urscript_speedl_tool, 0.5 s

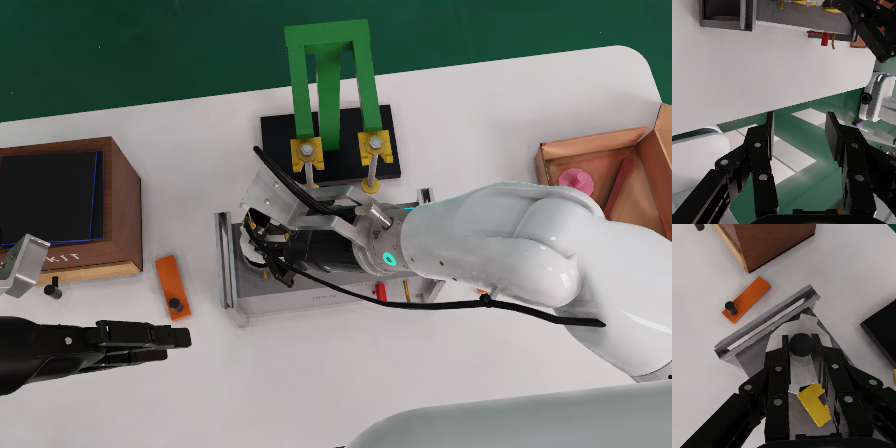R -92 776 264, -58 77 27, 42 0 91, 18. L -181 702 117, 67 72 17, 70 -69 18, 43. Camera 980, 0 94 34, 100 0 0

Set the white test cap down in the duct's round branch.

speedl(in_tool([-0.006, 0.001, 0.007, 0.00, 0.00, 0.00]), a=5) # right
rq_move(255) # right
speedl(in_tool([0.000, 0.000, 0.000, 0.00, 0.00, 0.00]), a=5) # left
rq_move(148) # left
